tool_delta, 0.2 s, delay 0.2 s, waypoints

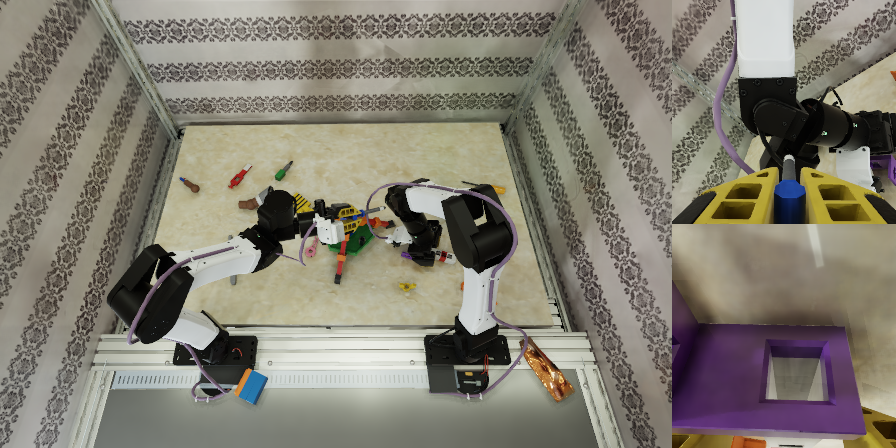R 248 944 433, 45 88 -16, 34 0 94, 53. L 25 726 424, 97 9 22, 11 67 -74, 12. Camera 966, -2 87 49, 100 2 0

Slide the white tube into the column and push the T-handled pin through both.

R501502502500500500501 L500500501500500500488
